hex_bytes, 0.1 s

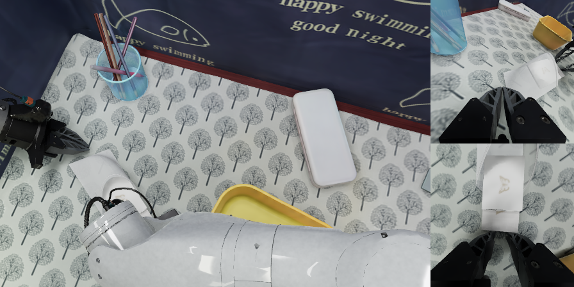R -133 734 36, -8 99 11, 79 0 61, 25. L -279 736 221, 68 73 -8, 21 -30 -93, 0. Camera 757, -1 95 30, 100 1 0

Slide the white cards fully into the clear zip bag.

8727FB80E800800800AE481182280E800800800FFF
